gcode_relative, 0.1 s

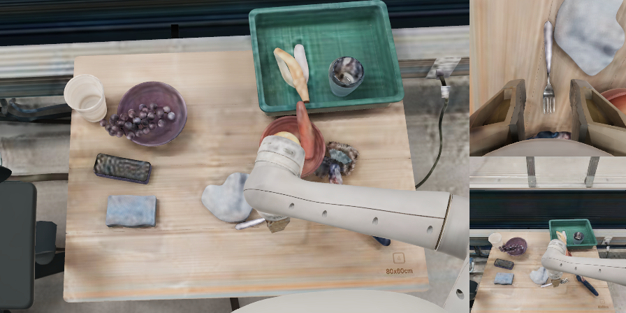R 443 -58 79, 1 -5 -100, 99 14 0, 58. Camera 167 56 1322, 31 -4 -95, -12 -99 0

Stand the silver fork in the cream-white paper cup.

G91 G1 X-0.4 Y0.0 Z-1.5 A0.0 B0.0 C0.0 S37.9
